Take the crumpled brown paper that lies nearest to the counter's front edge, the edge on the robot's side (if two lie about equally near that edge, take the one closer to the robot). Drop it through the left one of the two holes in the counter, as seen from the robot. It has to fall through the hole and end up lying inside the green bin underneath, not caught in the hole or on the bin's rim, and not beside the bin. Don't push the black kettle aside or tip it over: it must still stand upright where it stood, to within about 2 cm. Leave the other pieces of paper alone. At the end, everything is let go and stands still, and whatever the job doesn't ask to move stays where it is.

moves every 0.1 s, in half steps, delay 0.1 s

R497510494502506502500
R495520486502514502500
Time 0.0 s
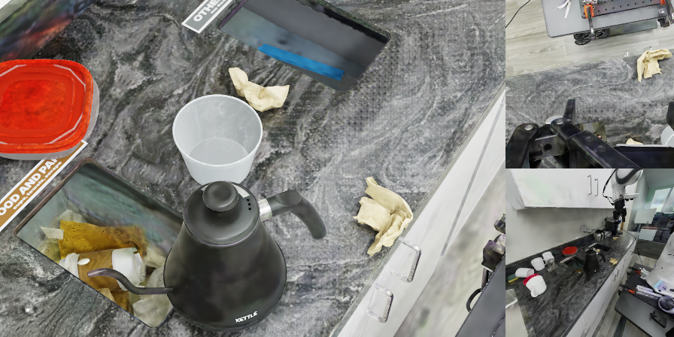C556 R548655413524597493428513432088e619582337

R490540473506528504500
R485556461507538507500
R482576446509550511500
R483588436513558513500
R485596435513564515500
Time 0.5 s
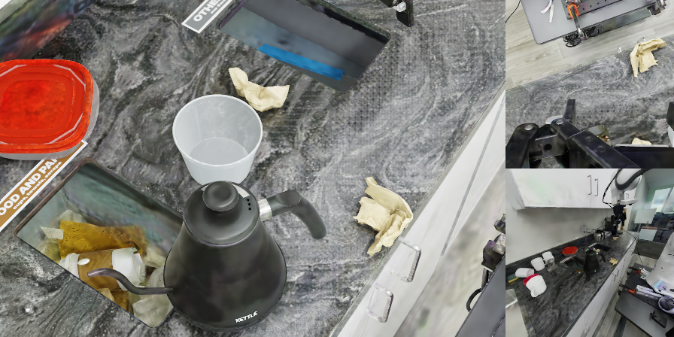C556 R544666408520598491415513450088e620583334

R489598433515568515500
R491600437515570515500
R493600439515572513500
R495602443515572513500
R494604445515572513500
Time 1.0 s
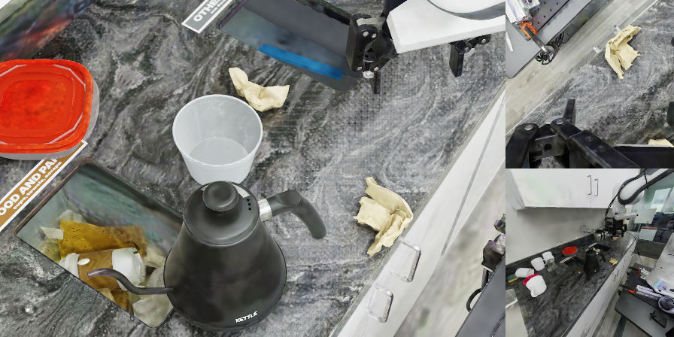C556 R540683398510599493402509485088e624584329

R498596454515566513500
R499588460515562511500
R502570470511546509500
R504556476507532507500
R503540486506520504500
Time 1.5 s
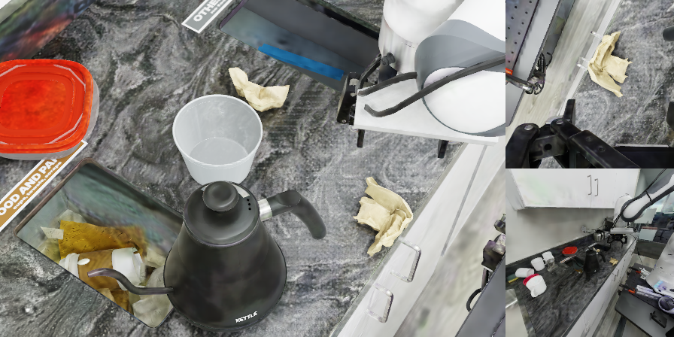C556 R538702389502600499402503522088e624585324

R503528490504512504500
R500516496502508502500
R500508498500506502500
hold
hold
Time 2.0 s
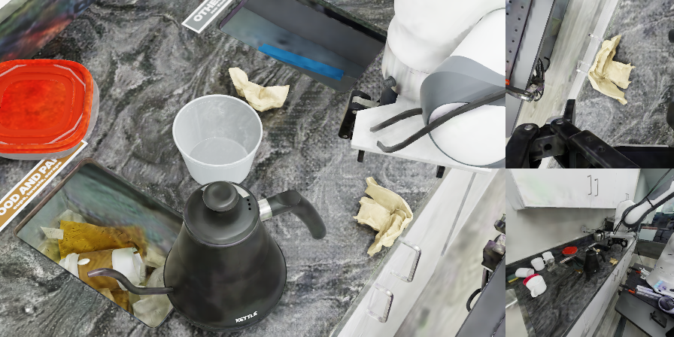C556 R538706388501600500403501525088e623585323

hold
R498520500
R498538500
R498566498
R498586498
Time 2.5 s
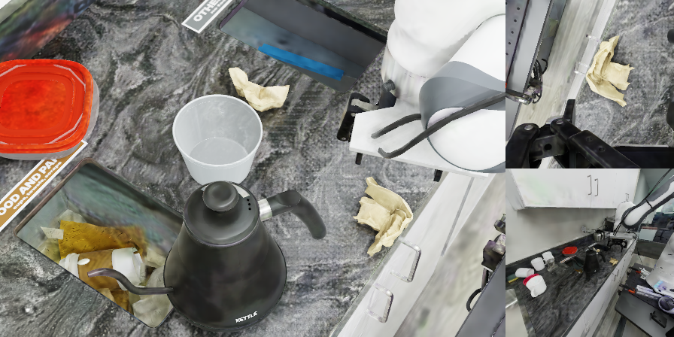C556 R537708388500600500403500526088e622585325

R498600498498500498500
R498606498
R498598500
R498590500
R498572500
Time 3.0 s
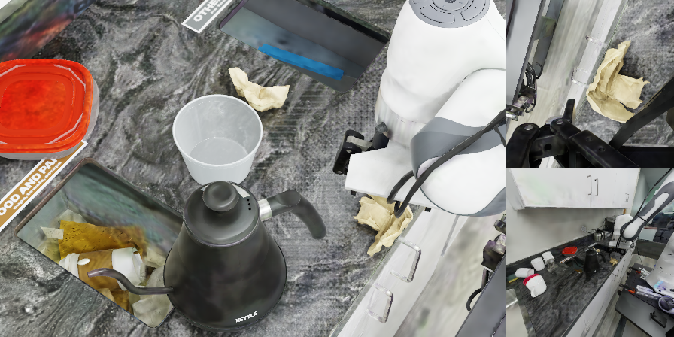C556 R538726387500600500403500526088e609582336

R498558502
R498540502
R498526504
R498514504
R496506506
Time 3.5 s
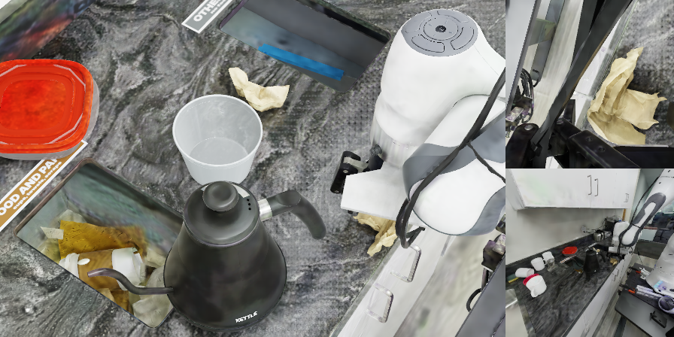C556 R538734387500600499404500527088e601581344

R496500506
R496498506
R496498506
R498498506
R498498506
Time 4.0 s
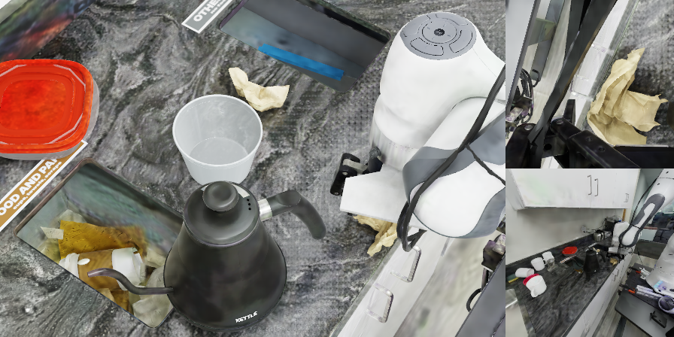C556 R538735387500600499404501527088e600581344

R498500504
hold
hold
hold
hold
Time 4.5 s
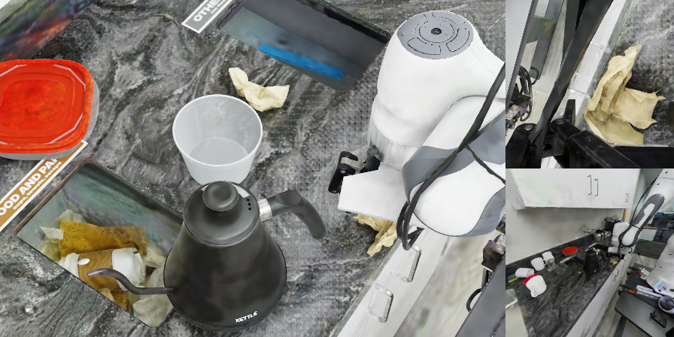C556 R537735388501600500404501526088e600582345

hold
R502498500500500500460
R502498500500500500460
R502498500500500500460
R500498500500500500460
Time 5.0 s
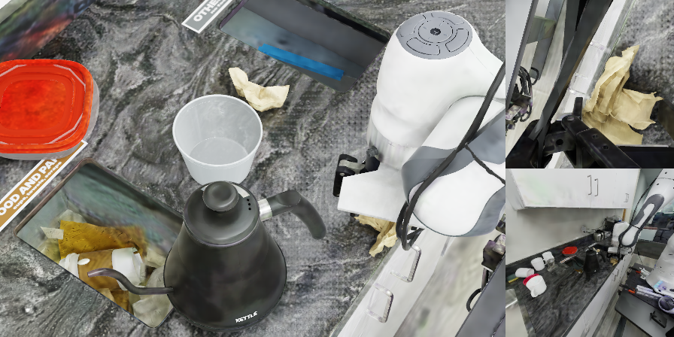C556 R537735388501600500404501526066e599582345

R502498500500500500460
R502498498500500500460
R502484498500500500460
R502470498
R502440500
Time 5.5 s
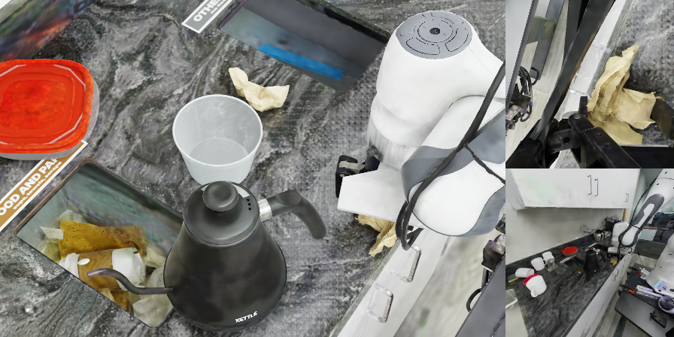C556 R537734387501600499404501526067e600582344

R500414500
R500396498
R498386496
R501398492500496506490
R501410490500496506490
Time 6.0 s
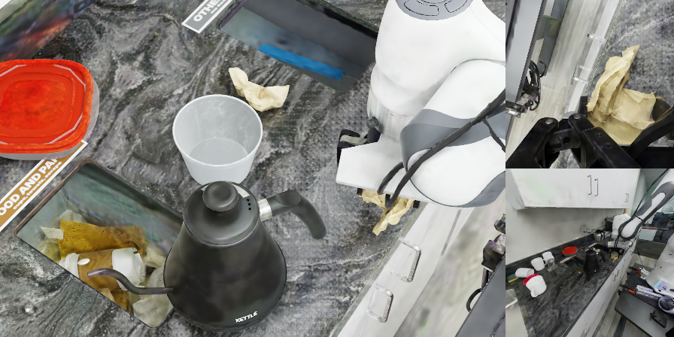C556 R537719389503600500404503527067e611582333

R499442488498496506490
R499466486498496506490
R497486486496496506490
R497496486496496506490
R497498488494496505490
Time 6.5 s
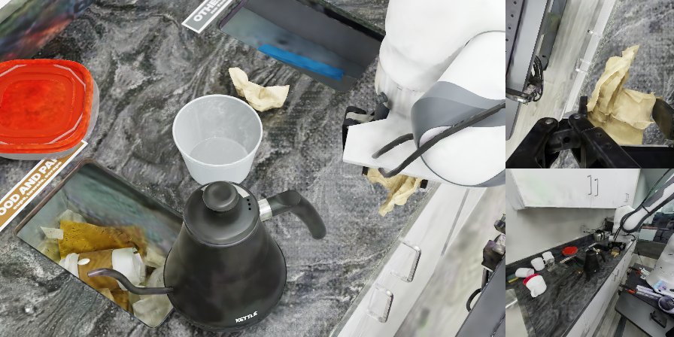C556 R538712389503600502404502527067e618584326

R497500488494496505490
R497500490496498504490
R499500492
R500500494
hold
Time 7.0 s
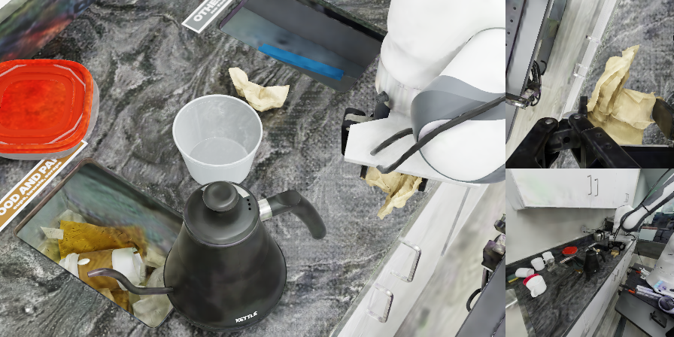C556 R537712387501600499403501526067e619584327

hold
hold
hold
hold
hold
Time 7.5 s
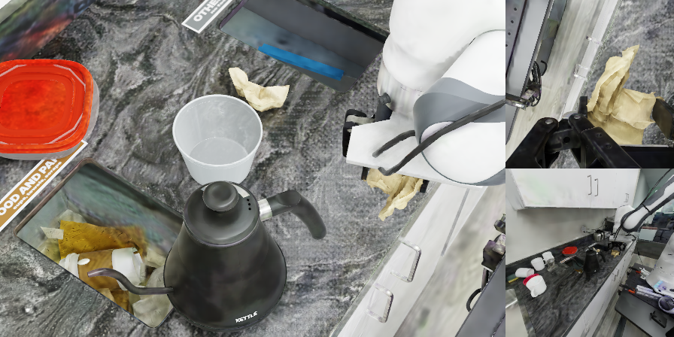C556 R537712387500600500403501526067e620584326

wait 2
R493488509502500502490
R484474519503500506490
R467452531507500511490
R452434544511500515490
R429418554514500519490
R415410561518500522490
R396414564520500522490
